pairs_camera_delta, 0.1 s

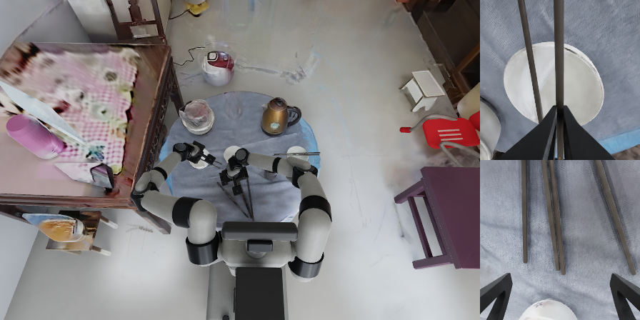R -20 103 1296, 15 41 90, -96 29 3, 88. L -219 -14 1337, 4 29 95, -46 85 -24, 5. Camera 1279, 0 -48 -88

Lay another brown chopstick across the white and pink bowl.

R: position x=-3 y=+7 z=+6 rotation rx=-0.5 ry=-0.4 rz=-0.9 grip=+1 | L: position x=+0 y=-2 z=+2 rotation rx=+0.0 ry=+0.1 rz=-0.6 grip=-5
